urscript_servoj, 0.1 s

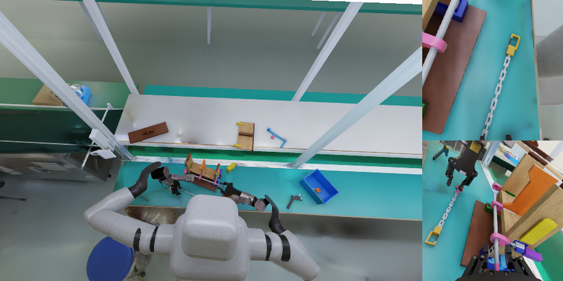R joints -23 43 -18 -112 -5 -20 27, 301 -53 110, 42 87 -25, 83 -26 49, 25. L joints -35 66 60 -112 -7 39 -66, 275 212 44, -13 -30 -95, -99 -4 15, 33. Camera 12 8 1196, 49 1 -87, 6 -100 2
servoj([-0.4030, 0.7544, -0.3078, -1.9525, -0.0839, -0.3484, 0.4714]) # right
rq_move(166) # right
servoj([-0.6052, 1.1484, 1.0546, -1.9549, -0.1178, 0.6827, -1.1490]) # left
rq_move(138) # left

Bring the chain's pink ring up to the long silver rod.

rq_move(161) # right
servoj([-0.7961, 1.1270, 1.2575, -1.9837, -0.0545, 0.6656, -1.1458]) # left
rq_move(134) # left
